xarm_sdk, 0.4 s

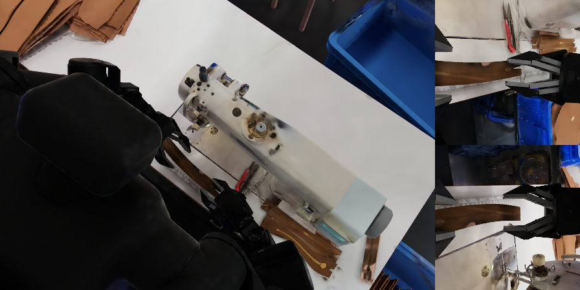R 170 -103 61, 19 82 -55, 98 -20 3, 31. L 184 16 66, -9 -69 -72, -99 13 0, 50. Camera 49 -217 1093, 21 16 -97, 62 -79 0
right.set_servo_cartesian([169.9, -103.2, 60.9, 177.1, -56.7, 80.7])
right.set_gripper_position(247)
left.set_servo_cartesian([183.9, 16.2, 66.3, 179.9, -44.0, -97.4])
left.set_gripper_position(400)

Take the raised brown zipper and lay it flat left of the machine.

right.set_servo_cartesian([169.5, -103.3, 60.6, 177.0, -56.7, 80.8])
right.set_gripper_position(139)
left.set_servo_cartesian([184.5, 16.1, 59.1, 180.1, -44.1, -97.7])
left.set_gripper_position(138)
